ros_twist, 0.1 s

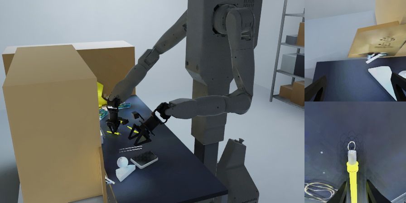R 559 -266 18, 1 -1 -100, 75 66 1, 26. L 603 279 225, 80 5 -59, -4 -99 -14, 89. Base. Camera 985 1445 869, -36 -87 -34, -92 38 0

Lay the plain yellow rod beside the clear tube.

right_twist: {linear: {x: -0.002, y: -0.002, z: -0.026}, angular: {x: 0.00, y: 0.00, z: 0.00}}
right_gripper: {position: 0.027}
left_twist: {linear: {x: 0.000, y: 0.000, z: 0.000}, angular: {x: 0.00, y: 0.00, z: 0.00}}
left_gripper: {position: 0.089}
cmd_vel: {linear: {x: 0.000, y: 0.000}, angular: {z: 0.00}}
